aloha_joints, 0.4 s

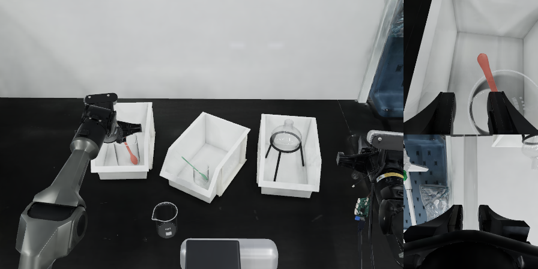R joints -8 87 -50 -2 -23 2, 453 -345 255, 99 -10 -14, 10 100 -1, 17. L joints -8 144 -138 11 53 -21, 630 252 110, 64 8 -77, 14 -99 1, 24. Camera -193 -2 843, 75 1 -66, 2 -100 0
[-0.132, 2.509, -2.414, 0.190, 0.921, -0.361, 0.24, -0.135, 1.518, -0.868, -0.033, -0.398, 0.036, 0.18]

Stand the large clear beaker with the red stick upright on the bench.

[-0.134, 2.515, -2.395, 0.203, 0.885, -0.369, 0.24, -0.136, 1.532, -0.875, -0.019, -0.403, 0.028, 0.00]
